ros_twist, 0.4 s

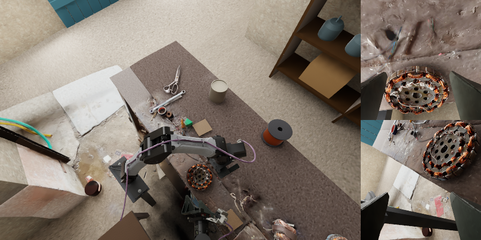R 159 14 78, 69 71 -15, 42 -56 -71, 86. L 346 56 53, 23 -9 -97, -24 -97 3, 87. Camera 33 -31 972, 34 38 -86, 74 -67 0

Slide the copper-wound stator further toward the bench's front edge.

right_twist: {linear: {x: -0.034, y: 0.073, z: 0.004}, angular: {x: 0.49, y: 0.26, z: -0.44}}
right_gripper: {position: 0.087}
left_twist: {linear: {x: 0.000, y: 0.000, z: 0.000}, angular: {x: 0.00, y: 0.00, z: 0.00}}
left_gripper: {position: 0.087}
